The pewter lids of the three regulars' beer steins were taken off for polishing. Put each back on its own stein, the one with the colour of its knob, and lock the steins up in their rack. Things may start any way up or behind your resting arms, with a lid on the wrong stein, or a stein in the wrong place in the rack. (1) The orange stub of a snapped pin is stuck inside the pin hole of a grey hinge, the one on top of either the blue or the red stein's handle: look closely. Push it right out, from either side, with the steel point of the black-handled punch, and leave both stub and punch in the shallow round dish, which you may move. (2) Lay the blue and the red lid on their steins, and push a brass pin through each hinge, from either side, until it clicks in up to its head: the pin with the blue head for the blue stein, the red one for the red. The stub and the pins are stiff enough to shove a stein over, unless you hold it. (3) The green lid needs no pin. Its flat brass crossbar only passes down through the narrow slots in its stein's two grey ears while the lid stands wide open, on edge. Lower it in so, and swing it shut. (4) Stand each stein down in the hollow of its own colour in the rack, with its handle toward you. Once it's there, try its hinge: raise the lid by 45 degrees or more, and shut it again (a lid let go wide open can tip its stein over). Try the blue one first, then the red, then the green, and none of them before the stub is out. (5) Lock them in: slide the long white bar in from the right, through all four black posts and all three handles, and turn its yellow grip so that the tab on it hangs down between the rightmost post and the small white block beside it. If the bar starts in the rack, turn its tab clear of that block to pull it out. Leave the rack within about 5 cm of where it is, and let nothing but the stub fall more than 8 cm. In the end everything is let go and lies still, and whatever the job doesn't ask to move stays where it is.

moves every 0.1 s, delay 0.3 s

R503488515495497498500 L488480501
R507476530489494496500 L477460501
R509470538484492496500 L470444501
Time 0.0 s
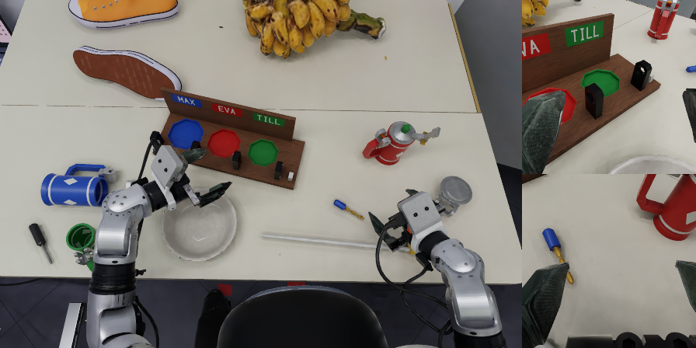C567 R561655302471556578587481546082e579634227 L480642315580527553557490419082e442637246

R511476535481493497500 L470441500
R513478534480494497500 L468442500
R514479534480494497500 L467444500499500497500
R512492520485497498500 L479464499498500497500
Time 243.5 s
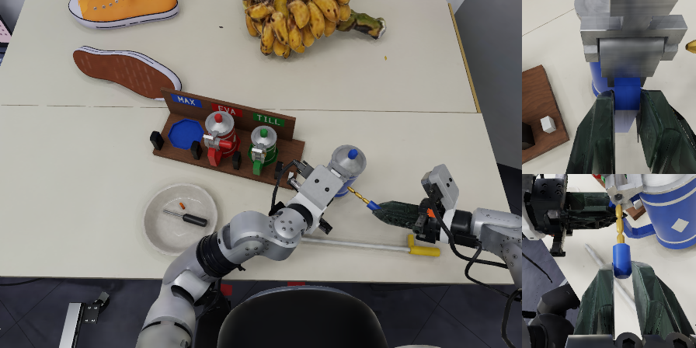C567 R548639293420549535558551564012e589610234 L532648306556554563574501433014e470638264

R497500501
R495500504
R495500504
R495501504
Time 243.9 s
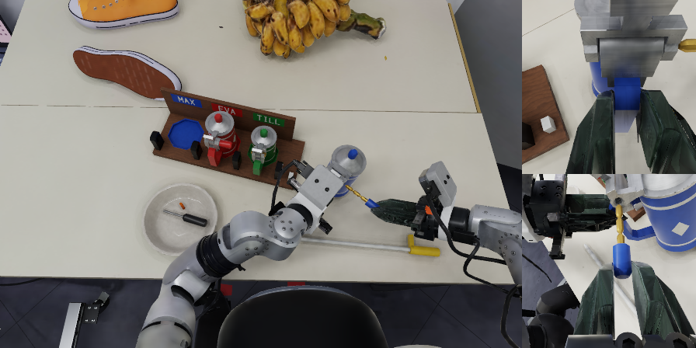C567 R548639294420550534559550564012e589610235 L532648306556554563574501433014e470638264

R494500504
R494500504
R494501504
R494500505
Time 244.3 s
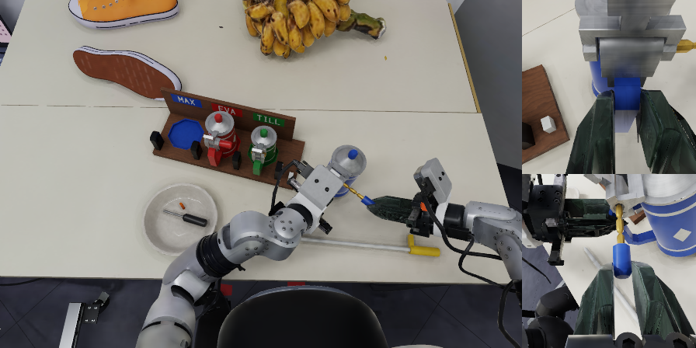C567 R546639295420550534558550564012e589610237 L532648306556554563574501433014e470638264

R495500505
R495500505 L502500499
R494500505 L503499498
R494500505 L503500498
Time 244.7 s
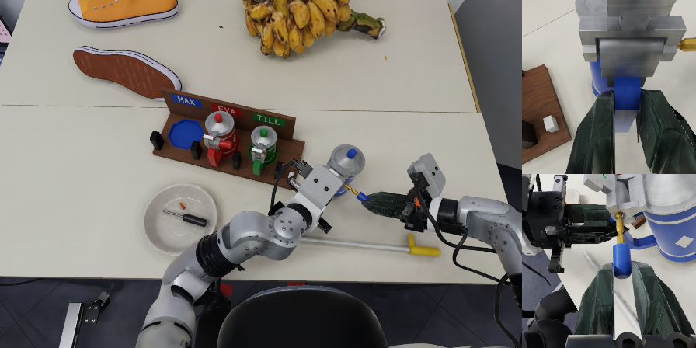C567 R544638297420550534558550564012e589610239 L531648307555554564575502434014e470638264

R495500505 L502500498
R494500506 L502500498
R495500505 L502500498
R494500505 L503500497
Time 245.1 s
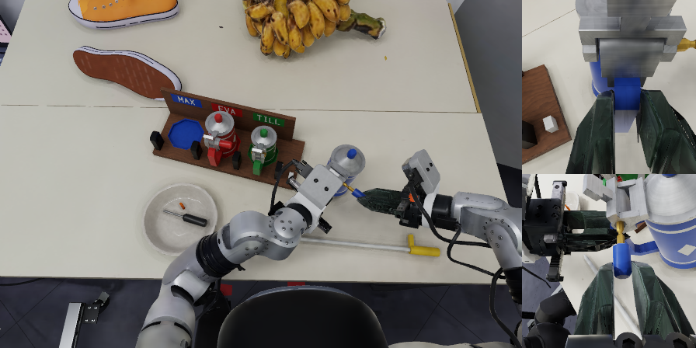C567 R542638299420550534558550564012e588611241 L531648307556554563574502433014e470638264

R494500506 L505499496
R494499507 L506499495
R494498507 L508499493499503499490
R500500500500500500490 L500500500500500500490
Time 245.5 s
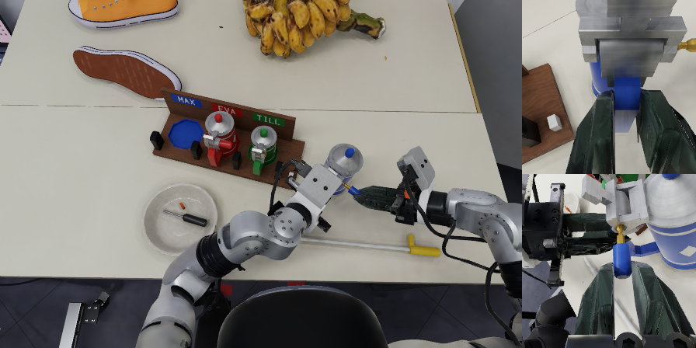C567 R540639300420550533558551563012e588612243 L530648308553554565576503436014e470638264

R500500500 L500500500
hold
R499499502
R499499502
